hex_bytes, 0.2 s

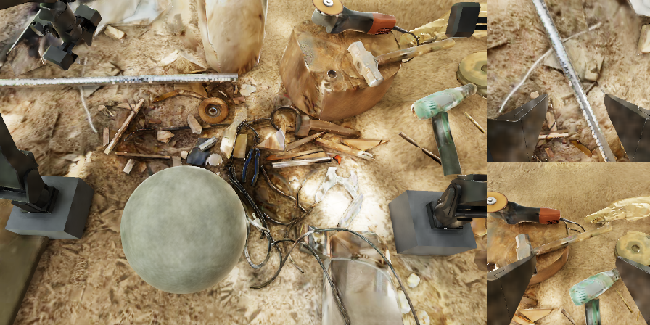R 505 465 564, 3 68 73, 100 -1 -3, 86. L -453 664 675, -15 96 22, 38 -15 91, 59. Camera 857, 1 90 44, 100 -1 0

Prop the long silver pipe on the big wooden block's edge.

8008008008008008000007BC84E9C391070A5D44D7
